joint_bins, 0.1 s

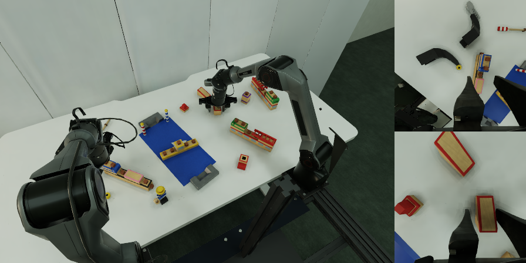R joints 14 129 -85 -18 39 51, 459 -242 19, 23 -11 -97, -43 -90 0, 57. L joints -9 88 -52 11 46 -65, 308 287 155, 23 9 -97, 74 -67 11, 50. Camera -179 207 804, 55 -30 -78, -48 -88 0

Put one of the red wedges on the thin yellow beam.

128 128 127 128 129 128 39 128 128 128 128 128 128 128
